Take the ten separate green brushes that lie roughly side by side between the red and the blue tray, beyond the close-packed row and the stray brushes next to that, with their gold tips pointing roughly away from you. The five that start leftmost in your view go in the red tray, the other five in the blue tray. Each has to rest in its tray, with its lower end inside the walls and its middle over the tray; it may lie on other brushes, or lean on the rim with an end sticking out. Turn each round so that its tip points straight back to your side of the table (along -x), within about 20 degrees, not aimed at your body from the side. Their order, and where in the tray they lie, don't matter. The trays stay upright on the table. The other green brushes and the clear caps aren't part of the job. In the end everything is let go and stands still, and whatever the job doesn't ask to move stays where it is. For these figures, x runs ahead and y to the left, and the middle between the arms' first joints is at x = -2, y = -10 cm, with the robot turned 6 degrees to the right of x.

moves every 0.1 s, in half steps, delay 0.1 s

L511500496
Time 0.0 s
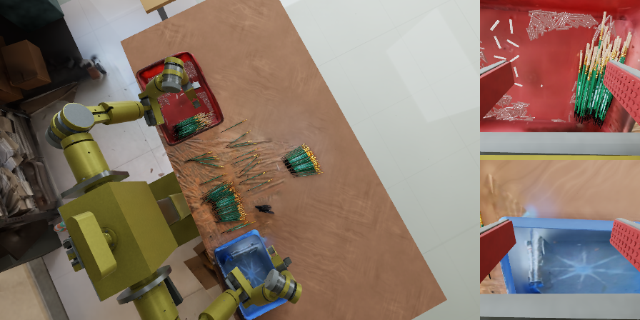C586 R544793152497600500548502412085e511763122 L446792343500600499548500412084e402762332

R497502496 L524502487
R497502496 L527502484
R498502498 L525502485
L528502486502502498493e504494507
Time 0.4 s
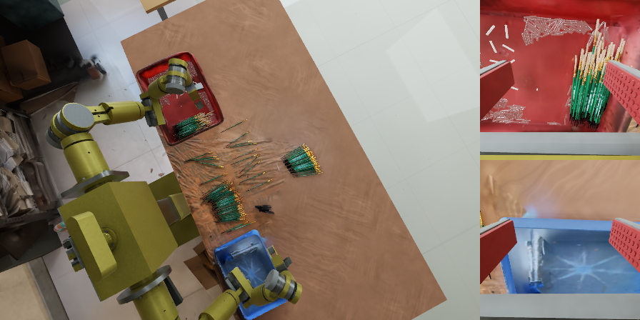C586 R544793152497600500548502412084e511763122 L450792341500600499548499412084e403762331

L528502486501502496493e502492510
L524502487502502498494
L525502485
L527502484502502498494
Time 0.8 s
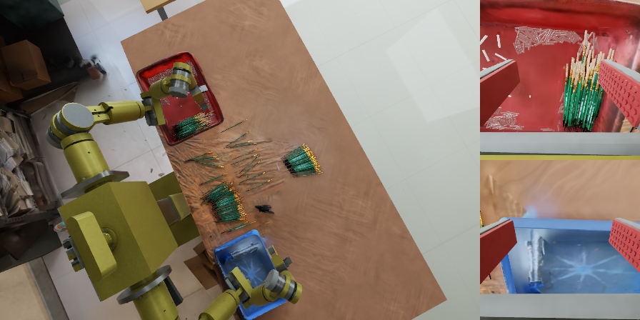C586 R544793152497600500548502413084e511763122 L455793339502600500548499413076e405761332

L527502484502502498494
L525502485500502498494e507492505
L525500485e506490507
L526500487502502498495
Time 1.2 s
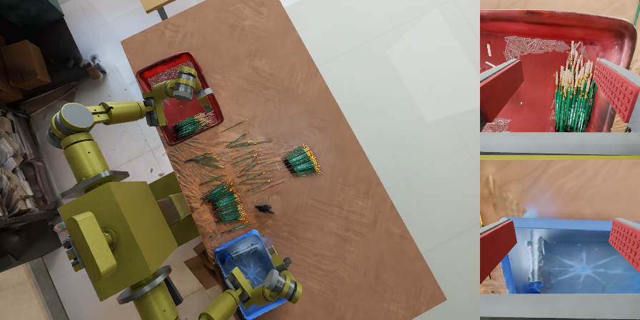C586 R544793152497600500548502413084e511763122 L461793336503600501549499413070e407759331

L528502486502502498495
L525502485502502498495
L525502485502502498494
L525502485502502498494
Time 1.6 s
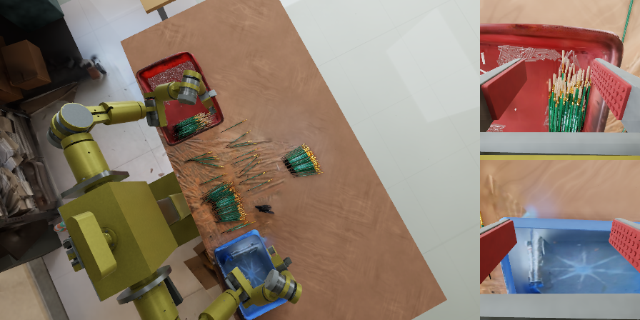C586 R544793152497600500548502413084e511763122 L466794334505600502548500412064e409758331

L525502485501502496500
L527502484501502496494
L527502484502502498495
L525502485
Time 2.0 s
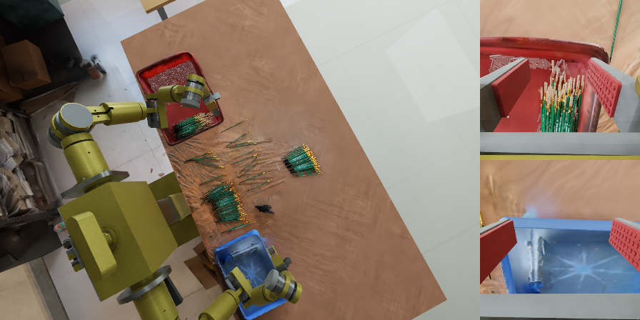C586 R544793152497600500548502413084e511763122 L471794332507600503548499412055e411758329

L525502483502502498494
L527502482501502496495
L527502484
L525502485502502498495
